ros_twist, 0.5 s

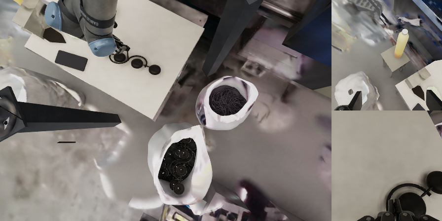R 104 7 87, -22 -43 -87, -94 -13 30, 5. L 374 565 708, 47 0 -88, 2 -100 2, 88. Camera -311 -60 861, 10 5 -99, -46 -88 -9

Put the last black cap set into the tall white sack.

right_twist: {linear: {x: -0.004, y: 0.000, z: 0.044}, angular: {x: 0.00, y: 0.00, z: 0.00}}
right_gripper: {position: 0.000}
left_twist: {linear: {x: 0.000, y: 0.000, z: 0.000}, angular: {x: 0.00, y: 0.00, z: 0.00}}
left_gripper: {position: 0.088}
